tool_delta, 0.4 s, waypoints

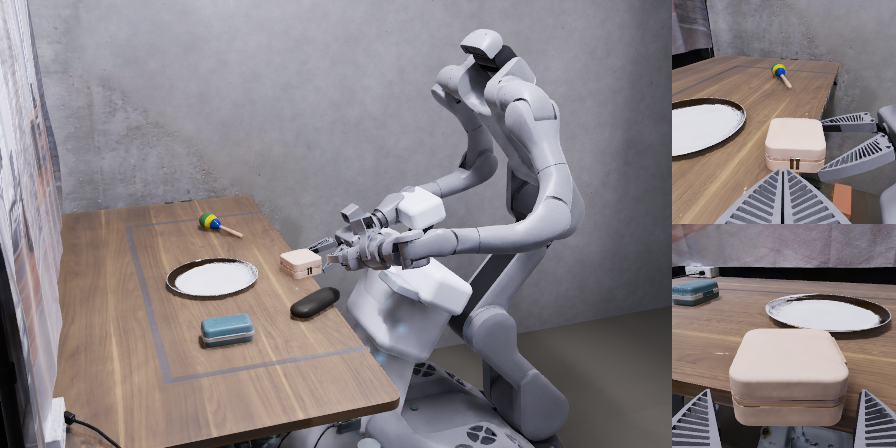R -67 815 1898, -78 34 -53, -57 0 82, 119. L -15 728 1728, -57 38 73, 78 0 62, 0. Camera 834, 0 34 94, 100 0 0

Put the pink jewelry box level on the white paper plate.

R497501500501499500500 L500500500500500500500
